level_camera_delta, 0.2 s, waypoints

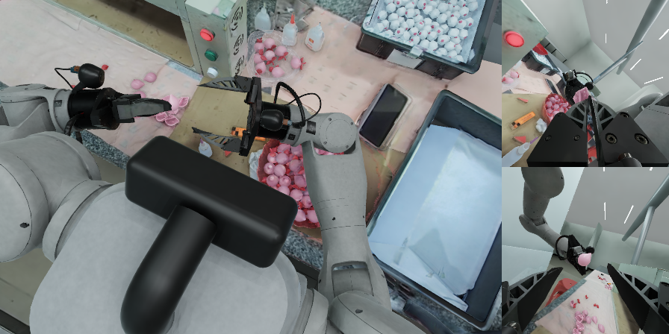R -93 627 271, -96 -25 9, 17 -33 93, 82. L -153 609 268, 100 -9 2, -6 -79 -61, 4. Camera 875, 0 97 25, 100 0 0

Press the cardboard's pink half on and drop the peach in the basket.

R499500499500500500499 L500500500500500500496
